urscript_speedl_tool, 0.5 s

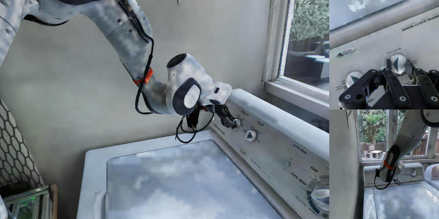R 231 384 732, 59 76 26, -2 -31 95, 33. Camera 492, -2 40 92, 100 6 0

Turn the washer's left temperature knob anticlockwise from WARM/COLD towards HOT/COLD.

speedl(in_tool([0.000, 0.001, -0.001, 0.00, 0.00, 0.00]), a=5)
rq_move(163)
